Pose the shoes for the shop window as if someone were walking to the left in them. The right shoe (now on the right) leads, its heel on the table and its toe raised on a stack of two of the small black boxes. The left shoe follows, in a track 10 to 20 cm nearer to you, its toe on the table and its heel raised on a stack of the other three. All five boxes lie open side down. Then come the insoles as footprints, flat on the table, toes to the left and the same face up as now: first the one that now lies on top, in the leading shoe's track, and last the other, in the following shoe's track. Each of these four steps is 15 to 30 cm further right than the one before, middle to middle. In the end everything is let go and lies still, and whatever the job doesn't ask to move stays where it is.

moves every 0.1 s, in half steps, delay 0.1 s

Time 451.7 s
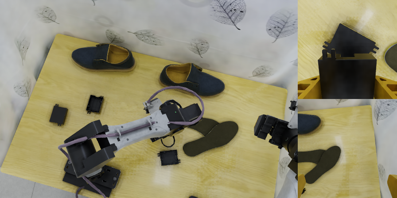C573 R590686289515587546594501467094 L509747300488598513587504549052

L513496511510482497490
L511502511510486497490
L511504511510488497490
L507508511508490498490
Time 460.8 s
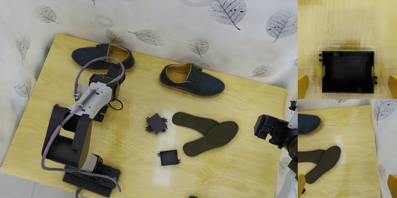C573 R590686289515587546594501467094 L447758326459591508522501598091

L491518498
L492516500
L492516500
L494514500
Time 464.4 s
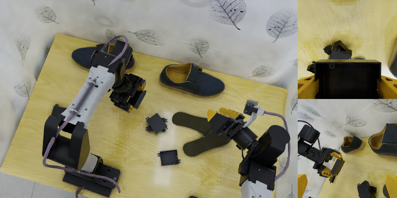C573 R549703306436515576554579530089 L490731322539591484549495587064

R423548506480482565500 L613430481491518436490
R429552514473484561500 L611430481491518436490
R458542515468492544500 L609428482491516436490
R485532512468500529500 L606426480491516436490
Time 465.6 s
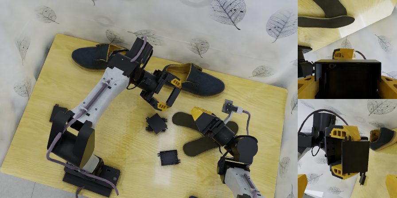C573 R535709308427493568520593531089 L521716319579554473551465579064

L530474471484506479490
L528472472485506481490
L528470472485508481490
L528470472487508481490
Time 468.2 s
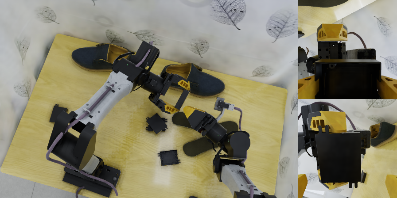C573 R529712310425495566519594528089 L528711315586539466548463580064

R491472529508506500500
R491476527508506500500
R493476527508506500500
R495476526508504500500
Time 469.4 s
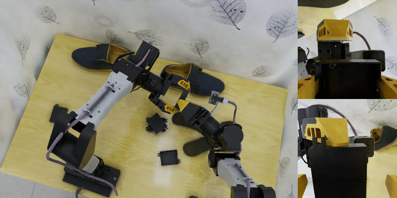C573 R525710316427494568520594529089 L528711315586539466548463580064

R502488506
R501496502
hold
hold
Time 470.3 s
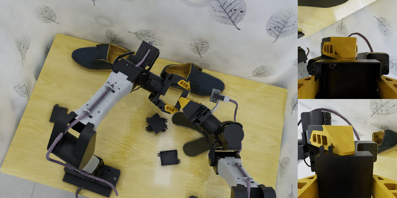C573 R526708317427493568520593531053 L528711315586539466548463579064

R499498498500500500460
R499498498500500500460
hold
L500502500498500501531
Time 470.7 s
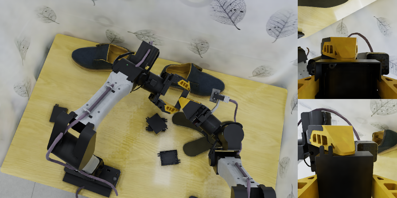C573 R526708317427493568520593531052 L528711315586539466548463580064

L500502500500500500531
L500502500500500500525
hold
hold
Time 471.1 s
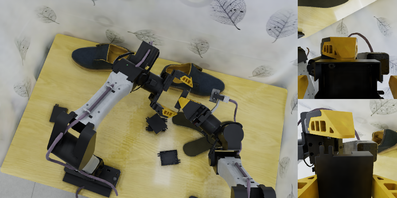C573 R526708317427493568520593531052 L528711315586539466548463580093

hold
R507506486496500493490 L474492513507502502500
R513514472490502484490 L449484526514504505500
R513508472496500485490 L455478535522506498500
R503512472496500476490 L463484555544512495500
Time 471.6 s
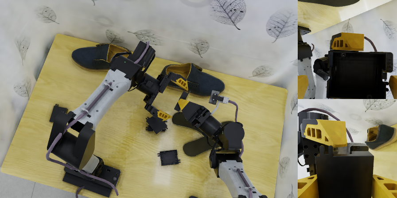C573 R526709315427500569523594525052 L523710314583542464551469581093

R495536474483502467490 L464496551551518499500
R488530476485502460490 L458504554559522503493
R484506486497502455490 L457508557563526504493
R481508492496502453490 L458510554564528506493
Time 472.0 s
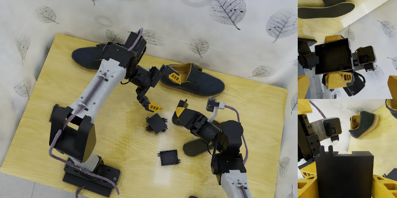C573 R524716309428523566537592508052 L517709319580549466557456570088

R482516496492504453490 L460514554562530508500
R485518500492506453490 L460516552560532509494
R486518502490508453490 L459516550558532509500
R488520501488508454490 L457518551555534512494
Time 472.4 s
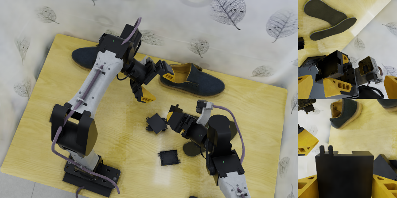C573 R519720305436548560559581498052 L511710324573561470567442547081

R488522503486508456490 L457516549553534513500
R487530506482510455490 L457516551552536515495
R487538506478510454490 L457518549550536516500
R486538504478510454490 L457518549548538516495
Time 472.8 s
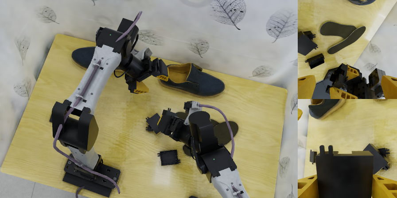C573 R514723302449568553576564490052 L506712329565572475576439521074

R489536505478512456490 L456518547546540517500
R486538504479512458490 L456518547544540519494
R486538504477514459490 L456518547544542519500
R486542504477514459490 L455518547542542520495
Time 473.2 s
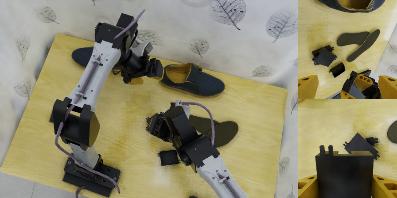C573 R510728299468585542590541483052 L501714334555581480582443493068

R485542504477514459490 L455518547541542520500
R483546507477514459490 L455516547537544523495
R483548507477514459490 L455516547535544524500
R488558518483512465490 L453516548535546524494
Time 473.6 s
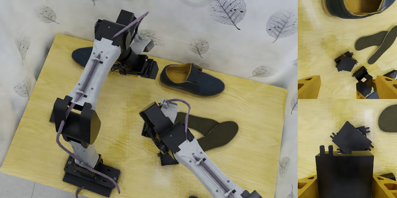C573 R506734297491596528596516478052 L496716339543589486583454467062

R495568528486512471490 L452518546533546524500
R504552522491510480490 L452516546531548525495
R507534513494508487490 L452516546530548527500
R506516507498508494490 L451516548528548528495
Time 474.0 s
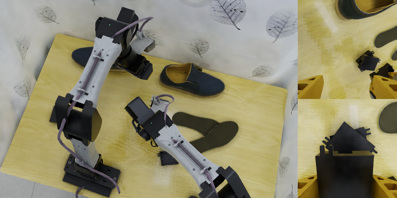C573 R504742300504598521597501475052 L491719343531595491576469443055

R504512507499508496490 L451516548526548528500
R505514503499506496490 L453516550526550528494
R505516503497506497490 L453516550524550529500
R506516500497504497490 L451514550523550531495
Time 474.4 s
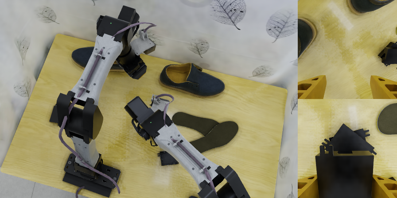C573 R505742301505598522596501474052 L486721347518598496563486424049

R504512501 L451514550521550532500
R504506501 L451516550519550532495
R504504501 L453516550517550533500
R504504499 L453520548515550533494
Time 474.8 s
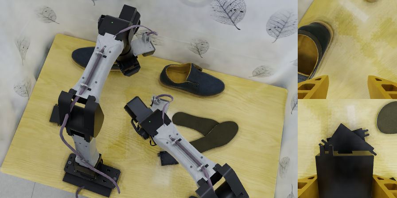C573 R505743301506598520596499473052 L481723352505600503544501410043

R502504499 L453522543511546534500
R501504498 L459522532506536530500
R501502498 L464528522500528525500
R501502498 L470532518499520519500
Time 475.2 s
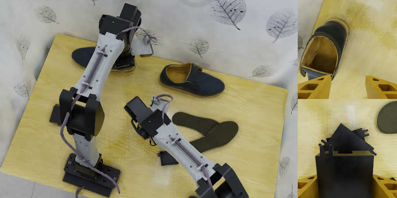C573 R505743301507598520596499472052 L477724357495599512524513404038

L473534515496516516500
L474534513495512514500
L474534513495510514500
L474534511495510514500
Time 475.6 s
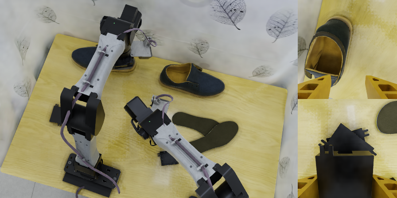C573 R505743301507598520596499472052 L475727359491599513516515402038

L476532510495508512500
L477526508496506509500
L479520508496504507500
L479518508496502507500
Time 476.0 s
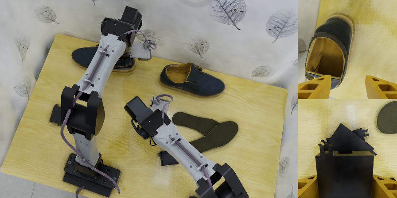C573 R505743301507598520596499472052 L475729359489598514512515402038

L481514507496500507500
L481514507496500507500
L485512506
L491504504
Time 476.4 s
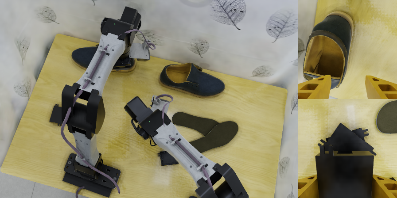C573 R505743301507598520596499472052 L473731360487598513511514402038

L497500503
hold
L501496502
L501496502
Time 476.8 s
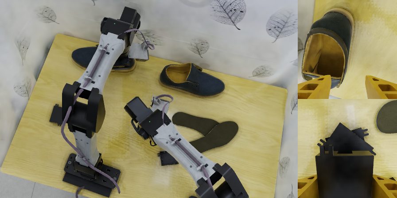C573 R505743301507598520596499472052 L472732360485598512511514402038

L501496504
L501496504
L501496504
L501496502
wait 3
R504512514
R508520523
R510528529
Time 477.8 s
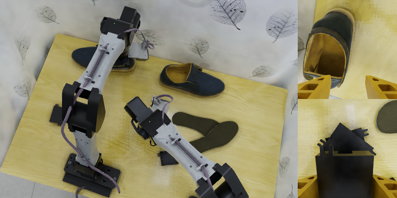C573 R505744301507598520596499472052 L472731360485598512511514402038

R510524522
R504522515498498499490
R501520512
R501522512
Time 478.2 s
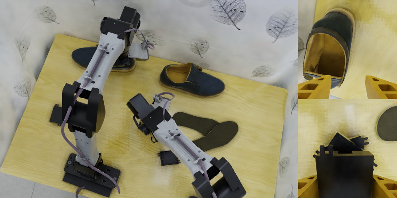C573 R506747304508598519596498471052 L472731360485598512511514402038

R502520514
R503520512
R503522512
R503520510
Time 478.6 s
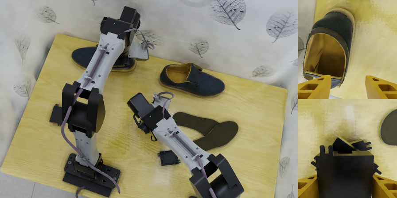C573 R506750305508598520596498471052 L472731360485598512511514402038

R502514508
R502508506
R502506506
R502506506
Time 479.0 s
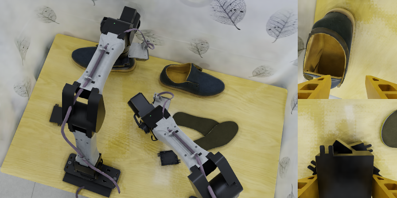C573 R507752306508598519596498471052 L472731360485598512511514402038

R501504502
hold
hold
hold
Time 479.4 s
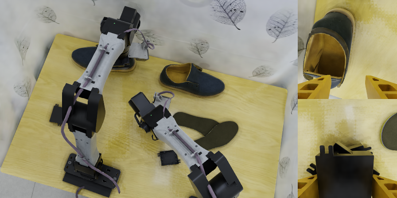C573 R507752306508598520596498472052 L472731360485598512511514402038

L497522503
L491546506
L486570504
L483578490492502502500
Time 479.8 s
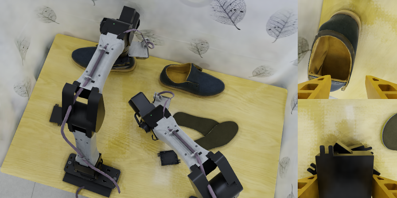C573 R507752306508598519596498472052 L472734363486598516512518402038

L487574489492502502500
L488566487490502503500
L490558486490502503500
L492556486490502503500
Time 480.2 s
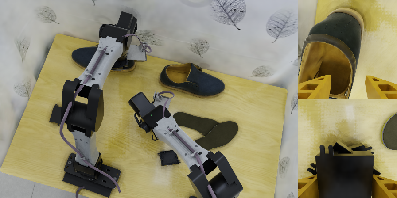C573 R507752306507598519596498472052 L470741364486598517512519402038

L492556486488502503500
L494554485488502503500
L494552485488502503500
L493550483490502503500
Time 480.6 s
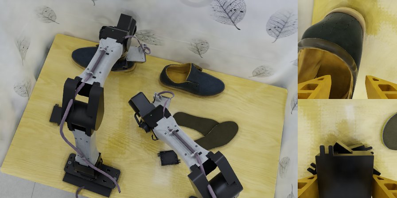C573 R507752306507598519596498472052 L469745365486598517511519402038

L492550484490502501500
L493546483490500501500
L495540483490500501500
L497536482488502501500
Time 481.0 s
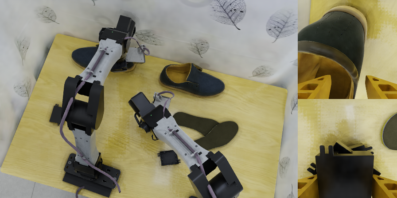C573 R507752306507598519596498472052 L469747365486598517511519402038

L499534480488502501500
L499534482490502501500
L499530482490500501500
L500526484492500500500
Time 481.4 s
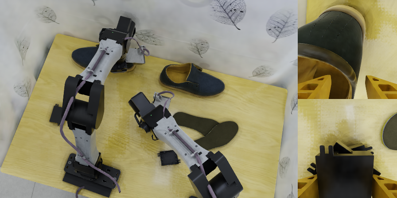C573 R507752306507598519596498472052 L468749364486598516511517402038

L499518490
L501508496
hold
hold
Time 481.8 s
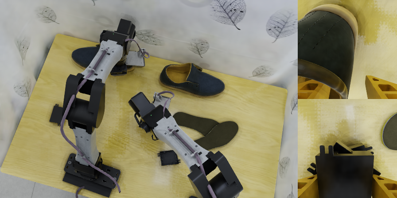C573 R507752306507598519596498472052 L468751363486598512511514402038

R500500500500502500536 L500500500500500500461
R500500500500502500536 L500500500500500500461
R500500500502500499528 L500500500500500500486
L499498504503498503495
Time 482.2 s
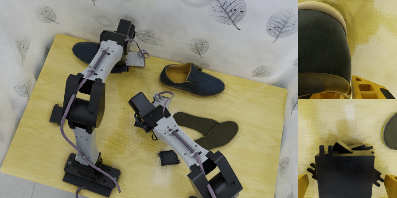C573 R507753306507598519596498472087 L469752362487599511510513401006

R501498502 L499496502503498503495
R499494504 L499496502503500503495
R501494504 L499496502
R498474507507502504500 L498474507509500502495
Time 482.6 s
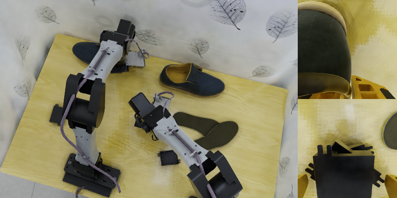C573 R507753306507598519596498472087 L469752362487599512510513401006

R497452511513502509500 L498450509515500500495
R496448507515498519500 L506430490510500497495
R497448503518496530500 L513408472505502497495
R499462498511496526500 L515410477507502494495
R509476487507490525500 L528414474510504489495
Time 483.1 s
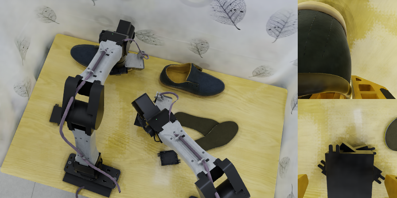C573 R506748307499597526596509472087 L468749358486599507511509401006

R512484482507486527500 L538420463507506488495
R519482476508484529500 L543422443500506485495
R526472474510480530500 L546430432498506484495
R534468470512476530500 L544440424493506483495
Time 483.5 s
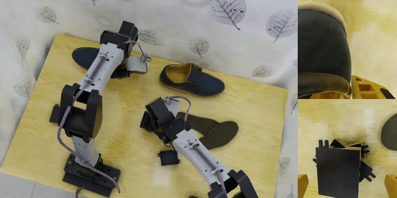C573 R510748304486594530594522475087 L472741350489599505508505401006

R537466468514474529500 L543448418490506484495
R544458470512472515500 L543452418490506484495
R553454472511470503500 L545454418492506484495
R558450476511468493500 L544454416491506482495
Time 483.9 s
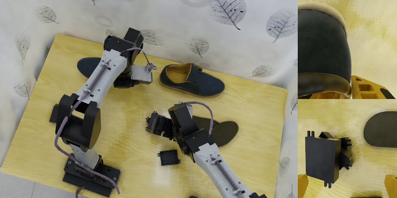C573 R519744300474591533593533483087 L477737338493600496505496400006

R556458485510472485500 L543456412489504482495
R550464493508474477500 L543458412487504483495
R546464500507476473500 L541460413487504483495
R552460509511478472500 L543464410487504481495
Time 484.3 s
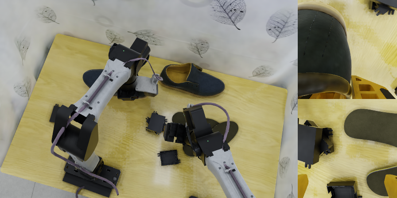C573 R529741295478593528597525493087 L483733325497599488501488401006

R555458514515480471500 L541466411485504481495
R555464512513482472500 L538468418485502481495
R543464514512484476500 L532472434489502482495
R540468512514486482500 L525482446492500486495
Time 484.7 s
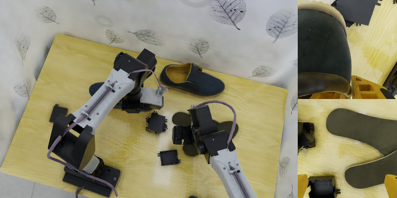C573 R537740294489596527599511501087 L488730313502598480497480402006

R539468508513486488500 L519488456493500487495
R538472502512486491500 L516492460493500489495
R531478498508486492500 L517492469495500489495
R523486494504488493500 L516488473497500488495
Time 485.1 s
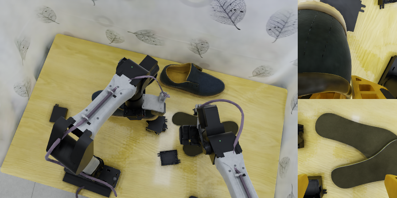C573 R543737295494595531600505506087 L489731307503597475497475403005

R523490492502490493500 L516486475497500488495
R523492492503490495500 L514486476499502488495
R522492490505492495500 L514488476499502490495
R520492491503490495500 L514488476497502490495
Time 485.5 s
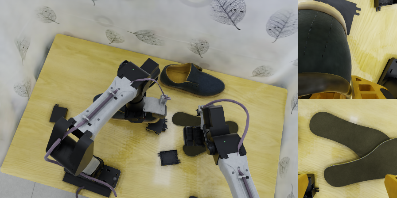C573 R546737295495595531600502509087 L490733305504596474496474404005

R513492493503492497500 L513486480497500490495
R509492494503494497500 L512484484499500490495
R503492495 L511482487499500490495
R503492497 L511482487499500490495
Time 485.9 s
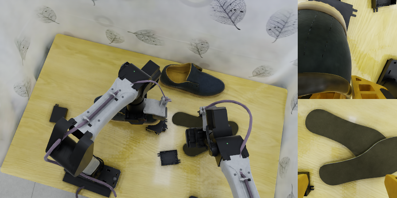C573 R548737294496595532599500512087 L491733304504596473496473404005

R503492497 L511482487499500490495
R503492497 L509482487501500489495
R503494497 L508484490500500492495
R501496498 L504490493
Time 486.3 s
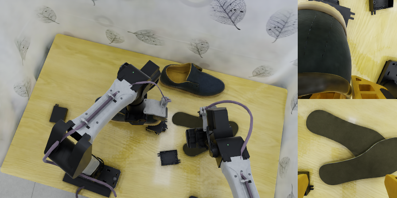C573 R548736294496594533599500513087 L491732303506596473496473404005

L503496495
hold
hold
hold
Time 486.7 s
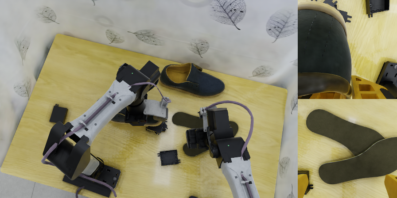C573 R548736293496594533599500513087 L492731302509596473495473404005

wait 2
L501514502
L501524502
L498532501
L498530499
L498528501
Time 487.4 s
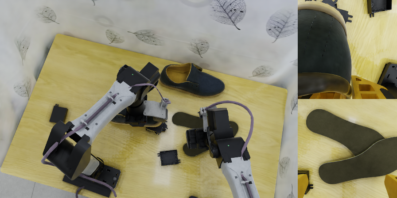C573 R548736293496594533599500513087 L492734302509596473495473404005

L498526501
L498522501
L498522499
L498524501
